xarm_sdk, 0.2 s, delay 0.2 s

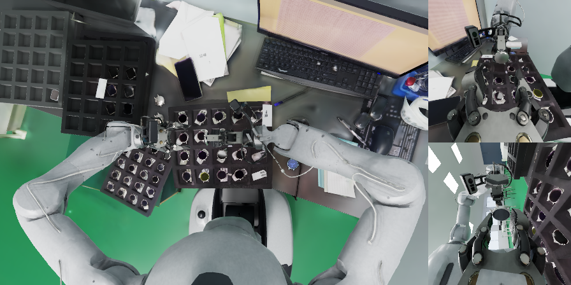R 357 68 164, 1 100 -7, 1 -7 -100, 37. L 360 143 167, 0 -100 -7, -100 0 0, 60. Camera 346 -75 991, -1 15 -99, -1 -99 -15
right.set_servo_cartesian([356.6, 67.9, 163.6, -94.1, -0.5, -0.3])
right.set_gripper_position(261)
left.set_servo_cartesian([360.1, 143.4, 166.7, 179.4, -86.1, -89.7])
left.set_gripper_position(422)

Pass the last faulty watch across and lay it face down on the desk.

right.set_servo_cartesian([360.0, 76.0, 166.3, -90.0, -0.2, -0.1])
right.set_gripper_position(219)
left.set_servo_cartesian([358.9, 135.7, 165.3, 107.1, -89.9, -17.4])
